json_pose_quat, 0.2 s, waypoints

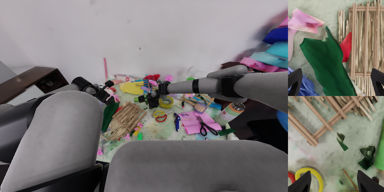R 509 15 101, 14 24 -96, 96 19 18, 58. L 504 312 176, 38 -24 -89, -60 -80 -5, 89. Base. Camera 64 60 663, 69 0 -72, 0 -100 0
{"right": {"position": [0.509, 0.015, 0.101], "rotation": [0.022, -0.621, -0.772, -0.136], "gripper": 0.058}, "left": {"position": [0.504, 0.312, 0.176], "rotation": [0.052, 0.920, -0.315, 0.226], "gripper": 0.089}, "base": [0.000, 0.000, 0.000]}

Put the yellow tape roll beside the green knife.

{"right": {"position": [0.518, 0.000, 0.100], "rotation": [0.036, -0.667, -0.727, -0.159], "gripper": 0.060}, "left": {"position": [0.504, 0.312, 0.175], "rotation": [0.053, 0.920, -0.315, 0.226], "gripper": 0.090}}
